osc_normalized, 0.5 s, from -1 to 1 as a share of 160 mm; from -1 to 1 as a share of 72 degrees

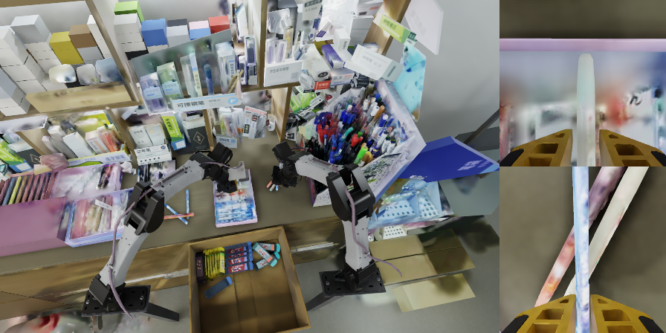R 404 -197 25, 22 18 -96, -23 -94 -23, 8. L 400 -13 30, 4 -48 -88, -100 -7 0, 17. Camera -144 -43 997, 55 -3 -83, -7 -100 -1

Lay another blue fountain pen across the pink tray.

[-0.036, 0.175, 0.324, -0.015, -0.113, 0.213, 0.98, -0.011, 0.284, 0.334, -0.018, -0.066, -0.008, 0.63]
